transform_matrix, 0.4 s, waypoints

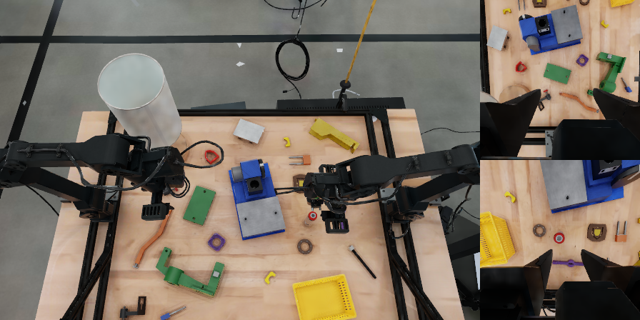R -16 -202 150, -1 16 -99, 100 2 -1, 44. L -1 203 227, 0 -30 -95, -100 1 -1, 80. Camera -271 15 1049, 40 1 -92, 1 -100 -1
right matrix: -0.017 1.000 -0.011 -0.016 0.986 0.018 0.163 -0.202 0.163 -0.008 -0.987 0.150; gripper: 0.044
left matrix: -0.016 -1.000 0.001 -0.001 -0.955 0.015 -0.297 0.203 0.297 -0.005 -0.955 0.227; gripper: 0.080

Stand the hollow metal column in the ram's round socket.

right matrix: -0.029 0.999 -0.019 -0.030 0.971 0.033 0.238 -0.198 0.238 -0.011 -0.971 0.092; gripper: 0.043
left matrix: -0.026 -1.000 -0.007 -0.002 -0.820 0.026 -0.571 0.201 0.571 -0.009 -0.821 0.219
